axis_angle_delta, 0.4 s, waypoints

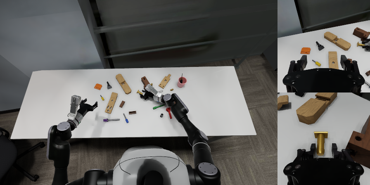R 597 1 13, 50 72 -48, 82 -57 -2, 32. L 440 336 254, 82 -29 -50, -33 -94 0, 66. Camera 59 29 1159, 43 0 -90, -5 -100 -2

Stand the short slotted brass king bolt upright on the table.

right position: 0.0 0.1 0.0; rotation: -0.09 0.89 -0.45 0.2; gripper: 3.1
left position: 0.0 0.0 0.0
